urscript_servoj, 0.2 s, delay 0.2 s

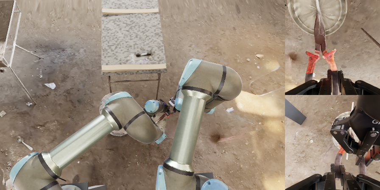R joints 71 -16 98 -160 -92 36, 509 -323 512, -21 5 -98, 80 58 -14, 11. L joints 36 4 69 -195 -95 11, 538 -272 489, 24 -47 -85, 91 42 3, 14. Camera 83 -8 1866, 38 -6 -92, -7 -100 4
servoj([1.2368, -0.2826, 1.7190, -2.7886, -1.6003, 0.6341]) # right
rq_move(222) # right
servoj([0.6294, 0.0635, 1.2061, -3.4051, -1.6653, 0.1933]) # left
rq_move(214) # left

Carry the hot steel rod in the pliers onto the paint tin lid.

servoj([1.1984, -0.2805, 1.7756, -2.8886, -1.5475, 0.6476]) # right
rq_move(254) # right
servoj([0.6472, 0.0730, 1.1924, -3.4024, -1.7023, 0.1335]) # left
rq_move(255) # left
